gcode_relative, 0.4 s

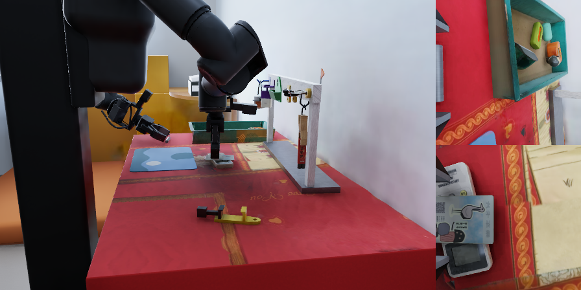R 232 27 29, -1 1 -100, -17 -99 -1, 81. L 86 348 19, 85 -14 -50, -16 -99 0, 87. Camera 73 -1070 334, 15 96 -24, 99 -15 0

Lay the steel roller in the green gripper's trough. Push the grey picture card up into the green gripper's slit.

T1 G91 G1 X1.6 Y-0.7 Z-6.6 A-0.1 B-0.2 C0.1 S75.2
T2 G91 G1 X6.1 Y-0.9 Z-3.2 A0.0 B0.0 C0.0 S80.7
